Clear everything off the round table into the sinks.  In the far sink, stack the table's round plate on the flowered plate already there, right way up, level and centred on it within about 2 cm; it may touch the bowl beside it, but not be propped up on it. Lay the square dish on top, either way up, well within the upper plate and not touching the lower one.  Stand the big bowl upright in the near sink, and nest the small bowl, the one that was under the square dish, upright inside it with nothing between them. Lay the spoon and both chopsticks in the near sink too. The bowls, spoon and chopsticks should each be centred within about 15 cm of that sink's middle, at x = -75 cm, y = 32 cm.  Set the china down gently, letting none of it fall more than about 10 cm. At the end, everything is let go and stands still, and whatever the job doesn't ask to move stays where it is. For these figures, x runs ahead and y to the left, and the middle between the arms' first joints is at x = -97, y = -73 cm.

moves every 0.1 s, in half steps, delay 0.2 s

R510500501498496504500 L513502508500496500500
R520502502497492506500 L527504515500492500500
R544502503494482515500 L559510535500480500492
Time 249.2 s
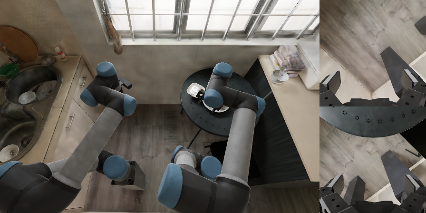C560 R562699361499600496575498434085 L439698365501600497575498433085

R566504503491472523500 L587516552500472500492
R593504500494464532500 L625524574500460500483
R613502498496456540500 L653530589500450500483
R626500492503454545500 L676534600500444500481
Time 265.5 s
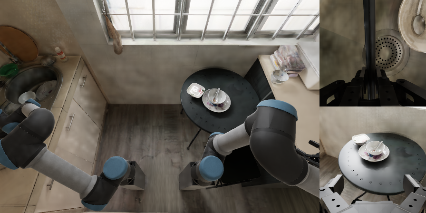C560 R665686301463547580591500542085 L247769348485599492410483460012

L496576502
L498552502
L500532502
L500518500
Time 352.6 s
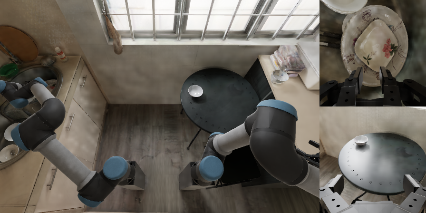C560 R665686301463547580591500542085 L258743428497586550510450586025

L737456490498512498500
L748470491498512498500
L754478494498512498500
L756484494498512500500
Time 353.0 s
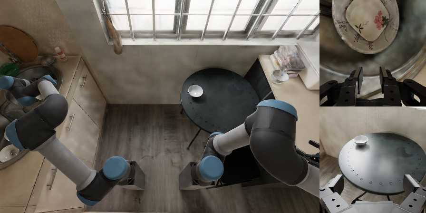C560 R665686301463547580591500542085 L282734427499587550513451586025

L756486494498512500500
L756486494498512500500
L756488494496512500500
L756488494496514500500
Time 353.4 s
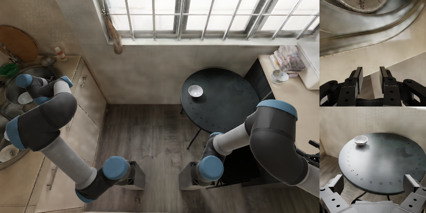C560 R665686301463547580591500542085 L313732427502587549517451586025

L754492494496514500500
L754494494498514500500
L754498494498514498500
L754500496498514498500
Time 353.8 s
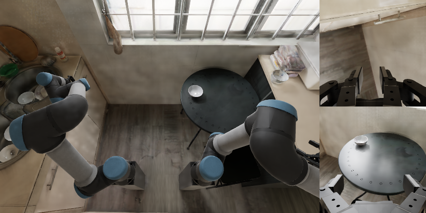C560 R665686301463547580591500542085 L344730426505588548521452585025

L756502496496516498500
L756506496496516500500
L756508496496516500500
L756510496496516500500
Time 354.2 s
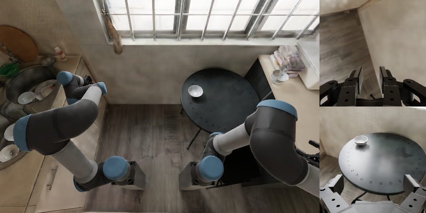C560 R665686301463547580591500542085 L374730426509588547526453584025

L754510496496518500504
L754510496496518500500
L754510496496518500505
L756510496496518500505
